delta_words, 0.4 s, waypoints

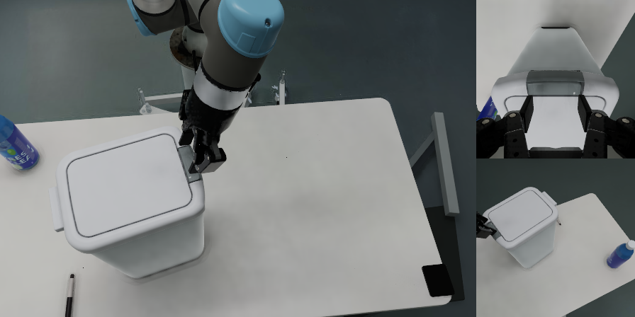R -77 617 329, -32 94 -12, 34 0 -94, 56. Camera 979, 1 89 46, 100 -1 0

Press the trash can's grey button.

R down 5 tipaway 0 close 56
